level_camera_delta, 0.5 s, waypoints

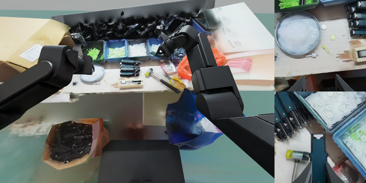R 116 403 474, -48 82 32, 55 0 83, 18. L -220 358 321, 2 87 49, 100 0 -5, 39. Base. Camera 528, 0 87 50, 100 0 0

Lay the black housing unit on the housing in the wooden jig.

R368519401500432501493 L500500500500500500501
